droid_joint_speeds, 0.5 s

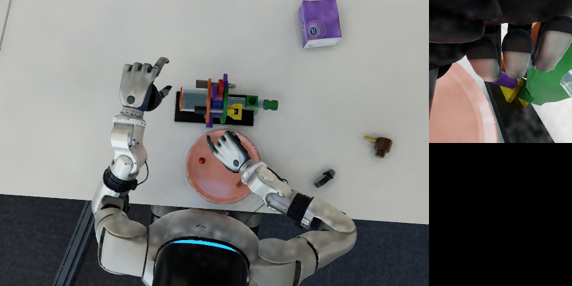R joints -23 -53 75 -23 -87 18 9, 238 -35 34, 48 -10 -87, -39 -92 -11, 84, tips -25 -41 123, -24 -153 117, -1 -82 78, 13 -84 74, 29 -88 66. L joints -12 28 -9 -33 58 33 -34, 347 124 207, 54 -59 -60, 81 16 57, 46, tips 18 60 135, 17 120 134, 20 80 83, 32 82 74, 44 86 63. Camera 132 -11 899, 12 2 -99, 13 -99 0

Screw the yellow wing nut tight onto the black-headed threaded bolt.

[0.00, 0.00, 0.00, 0.00, 0.00, 0.00, 0.00, 0.00, 0.000, 0.000, 0.000, 0.000, 0.000, 0.000, 0.000, 0.000, 0.000, 0.000, 0.000, 0.000, 0.000, 0.000, 0.000, 0.42, -0.08, -0.19, 0.08, 0.20, -0.37, 1.04, 0.67, 0.004, 0.016, -0.003, 0.003, -0.016, -0.003, 0.000, 0.000, 0.000, 0.000, 0.000, 0.000, 0.000, 0.000, 0.000]
